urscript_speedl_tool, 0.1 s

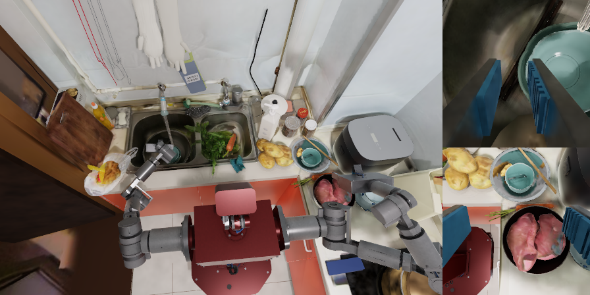R 479 890 349, -5 82 57, 100 1 8, 74. L -390 1276 665, -24 89 38, 97 23 8, 21. Camera 1408, -1 88 47, 100 1 0

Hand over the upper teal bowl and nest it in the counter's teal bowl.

speedl(in_tool([0.000, 0.000, 0.000, 0.00, 0.00, 0.00]), a=5) # right
rq_move(0) # right
speedl(in_tool([0.019, 0.025, 0.105, 0.09, 0.13, 0.02]), a=5) # left
rq_move(188) # left
